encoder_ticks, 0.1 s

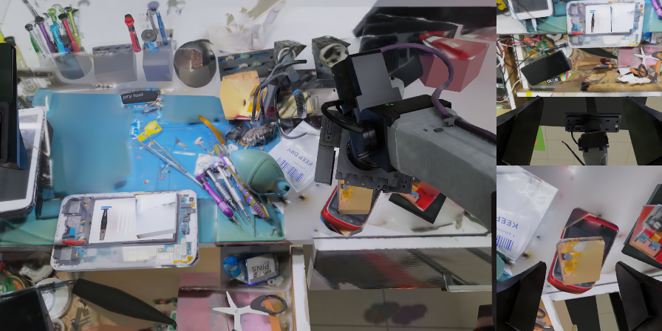R joints 15 106 70 -28 12 23, 396 -144 58, 47 -8 -88, -17 -98 0, 77. L joints 11 85 110 -88 4 9, 268 273 323, 47 1 -88, 0 -100 -1, 87. Camera -5 -1 721, 54 3 -84, 0 -100 -3
2224,3256,2847,1729,2179,2305,77,2172,3010,3299,1047,2099,2155,87

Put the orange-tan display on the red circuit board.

2225,3287,2835,1755,2179,2300,76,2172,3010,3299,1047,2099,2155,87
